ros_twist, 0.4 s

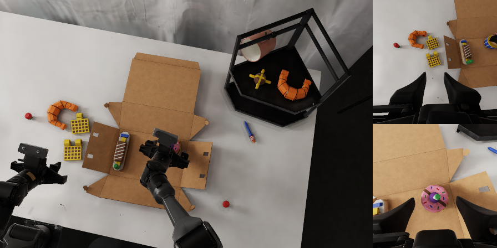R 366 -52 62, 54 -5 -84, -13 -99 -2, 96. L 223 281 162, 50 -3 -86, -7 -100 0, 43. Camera 122 -165 1272, 27 6 -96, 21 -98 0

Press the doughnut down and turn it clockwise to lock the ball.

right_twist: {linear: {x: 0.000, y: -0.002, z: -0.003}, angular: {x: -0.03, y: -0.12, z: 0.64}}
right_gripper: {position: 0.097}
left_twist: {linear: {x: 0.000, y: 0.000, z: 0.000}, angular: {x: 0.00, y: 0.00, z: 0.00}}
left_gripper: {position: 0.043}
